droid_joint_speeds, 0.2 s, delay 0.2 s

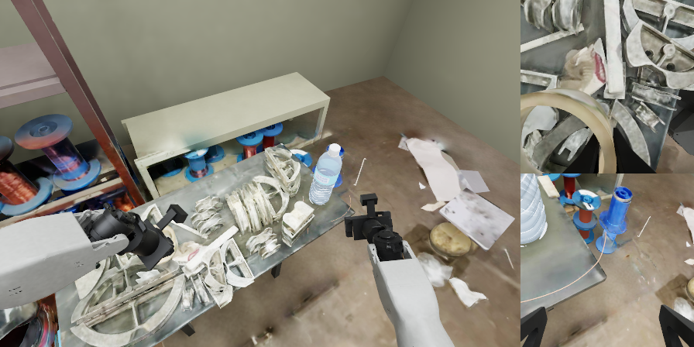R joints 6 -10 1 98 1 -39 0, 593 -292 68, 79 -10 -60, 2 -98 19, 89. L joints 48 77 -78 -120 69 51 -4, 437 280 167, 23 -22 -95, -69 -72 0, 11. Torso joints -64. Base. Camera 156 60 794, 65 -2 -76, -1 -100 2

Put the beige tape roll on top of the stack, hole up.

[0.00, 0.00, 0.00, 0.00, 0.00, 0.00, 0.00, 0.01, 0.10, -0.34, -0.04, 0.03, 0.35, 0.07, -0.38, 1.00, 0.000, 0.000, 0.000, 0.00]
